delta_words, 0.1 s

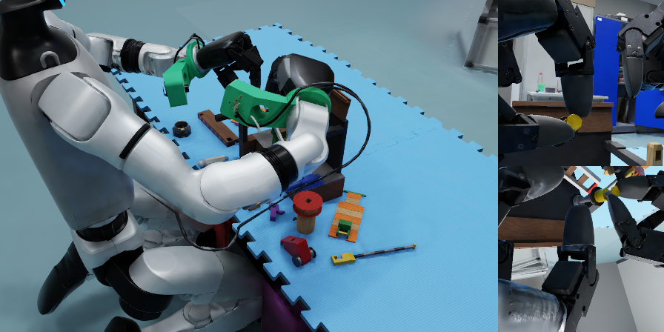R 38 427 717, -28 79 54, -10 -59 80, 20, tips 7 72 125, 4 101 118, -42 46 51. L 10 443 779, 64 68 -36, -56 74 39, 9, tips -3 -82 125, -4 -98 121, -46 -48 60. Camera 655, 0 62 79, 100 0 0

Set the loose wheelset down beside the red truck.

R left 2 up 4 away 1 tipaway 1 ccw 1 tipleft 1 open 7i500500500m500500500 L left 1 up 2 near 12 tipaway 3 cw 3 tipright 1 close 9t500500500i500500500
